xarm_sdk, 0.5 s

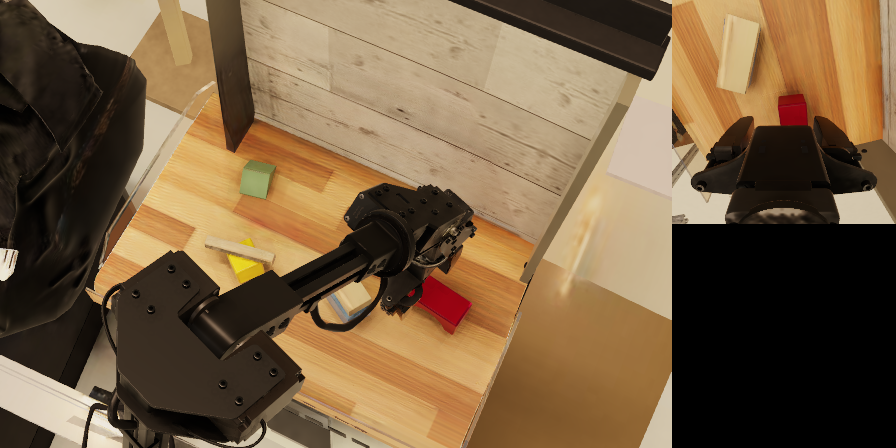R 296 -111 67, 1 -1 -100, 95 -30 1, 50. Camera 9 -160 886, 35 16 -92, 42 -91 0
arm.set_servo_cartesian([296.5, -110.9, 67.4, 179.3, 0.1, 72.5])
arm.set_gripper_position(838)

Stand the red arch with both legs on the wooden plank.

arm.set_servo_cartesian([302.0, -129.5, 57.8, 179.5, 0.2, 77.7])
arm.set_gripper_position(849)
